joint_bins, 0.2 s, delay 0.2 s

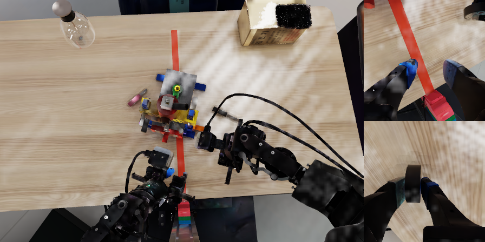R joints 31 38 -69 87 36 24 -66, 211 -135 32, -3 2 -100, 95 -31 -4, 14. L joints 15 -27 39 110 -35 16 40, 167 3 74, 36 -50 -79, -35 -86 38, 32. Camera 154 1 750, 22 -2 -98, -5 -100 1

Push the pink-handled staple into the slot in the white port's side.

129 150 140 151 145 132 135 0 121 109 117 123 117 103 124 79
